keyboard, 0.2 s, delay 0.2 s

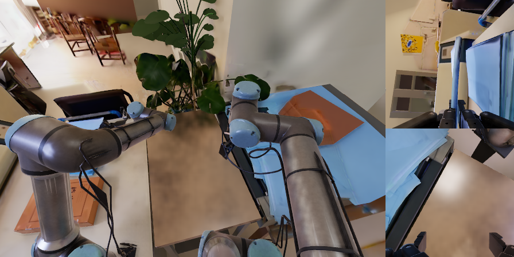R 152 618 422, 0 100 -1, -75 0 -66, 88. L -517 690 606, -99 14 -8, 13 99 10, 7. Camera 898, -2 74 67, 100 2 0

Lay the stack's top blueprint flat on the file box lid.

L> x7
